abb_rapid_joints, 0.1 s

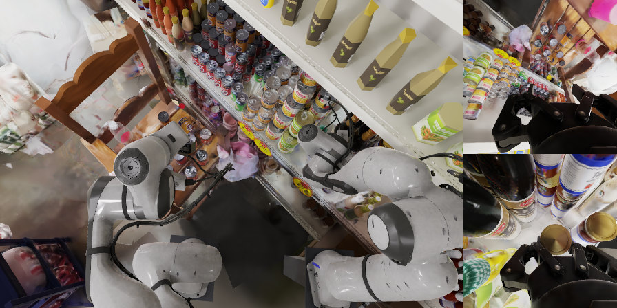R joints 6 11 7 -142 -45 135 -38, 428 -263 192, -1 -50 -87, -100 3 0, 58. L joints 2 -62 7 -160 4 127 7, 355 333 525, 48 0 -88, 3 100 2, 89. Camera 72 133 1335, 30 2 -95, 8 -100 0
T_ROB_R: MoveAbsJ [6.0,10.6,7.4,-142.5,-45.0,134.8,-38.1], vmax, fine, tool0;
T_ROB_R: g_MoveTo 58.2;
T_ROB_L: MoveAbsJ [2.3,-61.9,7.4,-159.9,3.6,127.0,6.9], vmax, fine, tool0;
T_ROB_L: g_MoveTo 88.8;

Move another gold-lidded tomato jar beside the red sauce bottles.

T_ROB_R: MoveAbsJ [6.0,7.7,8.0,-142.7,-42.2,132.6,-41.1], vmax, fine, tool0;
T_ROB_R: g_MoveTo 17.6;
